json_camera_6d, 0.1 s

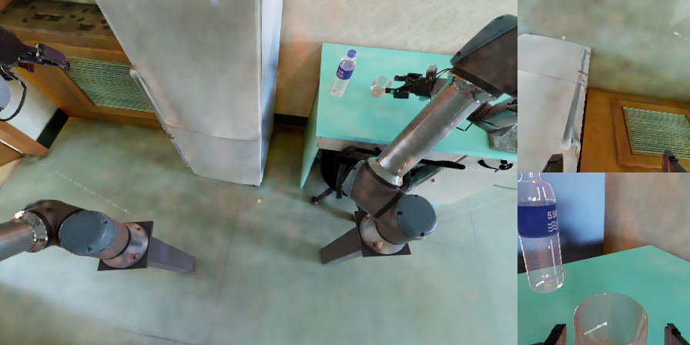R 589 -397 1071, -69 -33 64, 64 -70 33, 87. L -539 -272 619, -1 -6 100, -100 2 -1, 87. Camera 866, -1 -44 -90
{"right": {"position": [0.589, -0.397, 1.071], "rotation": [-0.344, -0.636, -0.691, 0.636, -0.699, 0.326], "gripper": 0.087}, "left": {"position": [-0.539, -0.272, 0.619], "rotation": [0.016, 0.998, 0.063, -1.000, 0.017, -0.012], "gripper": 0.087}}

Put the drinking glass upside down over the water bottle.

{"right": {"position": [0.572, -0.403, 1.088], "rotation": [-0.341, -0.637, -0.691, 0.637, -0.698, 0.329], "gripper": 0.087}, "left": {"position": [-0.539, -0.272, 0.619], "rotation": [0.016, 0.998, 0.063, -1.000, 0.016, -0.012], "gripper": 0.088}}
